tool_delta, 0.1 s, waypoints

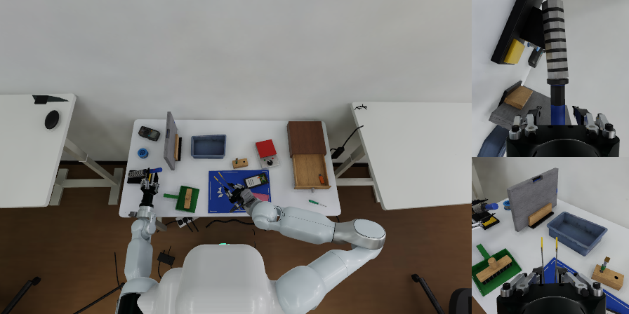R -27 1164 366, -51 63 58, 75 0 66, 23. L -413 1262 472, 3 0 100, -44 -90 2, 50. Camera 1375, 1 91 40, 100 -2 0

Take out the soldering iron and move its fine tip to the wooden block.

R500500500500500500497 L500500508500499501499
